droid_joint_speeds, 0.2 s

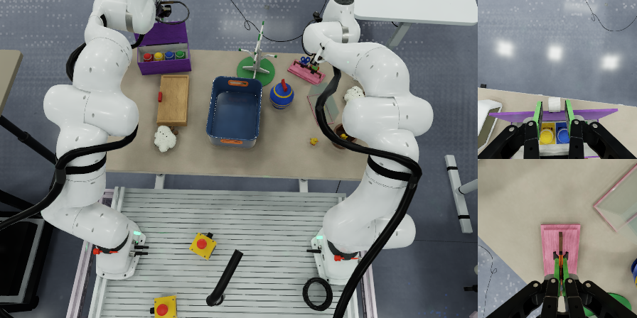R joints -2 34 8 -85 -4 119 131, 709 -341 69, 0 0 -100, -84 54 0, 6. L joints -20 32 17 -80 -2 139 -13, 824 319 190, 49 8 -87, 14 -99 -1, 37. Camera -184 -23 1149, 39 0 -92, 3 -100 2

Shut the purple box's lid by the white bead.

[0.00, 0.00, 0.00, 0.00, 0.00, 0.00, 0.00, 1.00, 0.03, 0.09, -0.02, 0.07, -0.02, 0.02, 0.01, 0.58]
